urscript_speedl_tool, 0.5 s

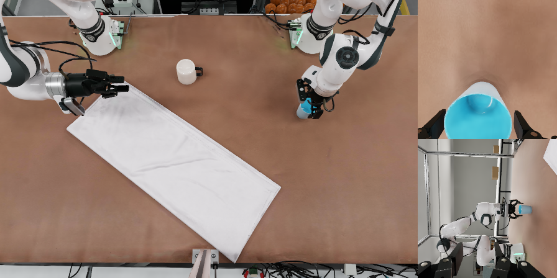R -286 704 426, 100 0 2, 0 100 -4, 45. L 422 989 476, 1 100 0, -3 0 100, 89. Camera 1047, -1 95 32, 100 1 0

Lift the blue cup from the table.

speedl(in_tool([0.000, 0.000, 0.000, 0.00, 0.00, 0.00]), a=5) # right
rq_move(127) # right
speedl(in_tool([0.000, -0.001, 0.000, 0.00, 0.00, 0.00]), a=5) # left
rq_move(123) # left
